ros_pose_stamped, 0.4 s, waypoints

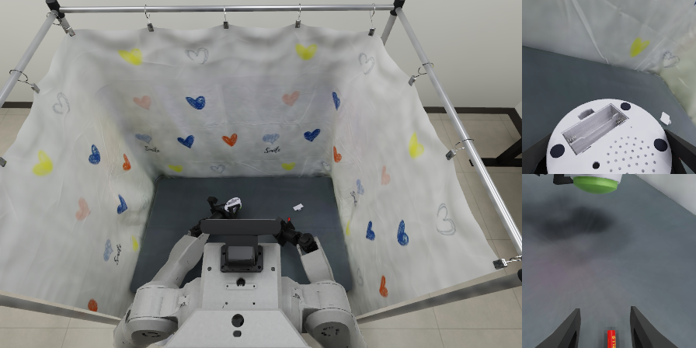R 395 -112 105, 53 67 -52, 80 -59 6, 37. L 508 77 104, 74 -61 -27, -37 -71 60, 85. Camera -87 -35 1385, 52 -2 -86, -1 -100 2
right_pose: {position: {x: 0.3951, y: -0.1117, z: 0.1046}, orientation: {x: -0.770, y: -0.406, z: -0.450, w: 0.199}}
right_gripper: {position: 0.0374}
left_pose: {position: {x: 0.5075, y: 0.0766, z: 0.1043}, orientation: {x: 0.796, y: -0.009, z: 0.472, w: 0.380}}
left_gripper: {position: 0.0852}

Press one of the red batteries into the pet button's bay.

right_pose: {position: {x: 0.3725, y: -0.1477, z: 0.0588}, orientation: {x: -0.861, y: -0.327, z: -0.365, w: 0.136}}
right_gripper: {position: 0.0382}
left_pose: {position: {x: 0.5253, y: 0.0867, z: 0.0858}, orientation: {x: 0.782, y: -0.135, z: 0.530, w: 0.300}}
left_gripper: {position: 0.0448}
